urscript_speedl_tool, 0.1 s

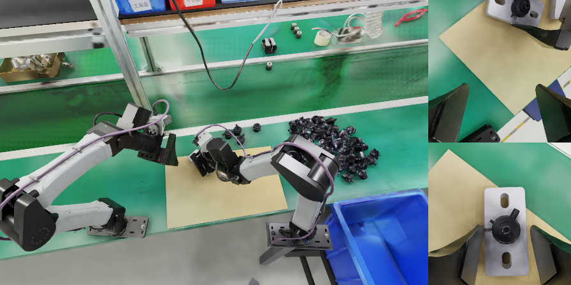R -56 802 447, -61 53 59, 69 0 72, 62. L -174 700 393, 49 82 30, 83 -35 -43, 86. Camera 840, -1 83 55, 100 1 0

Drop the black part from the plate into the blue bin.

speedl(in_tool([0.003, 0.004, -0.001, 0.00, 0.00, 0.00]), a=5) # right
rq_move(74) # right
speedl(in_tool([0.000, 0.000, 0.000, 0.00, 0.00, 0.00]), a=5) # left
rq_move(0) # left
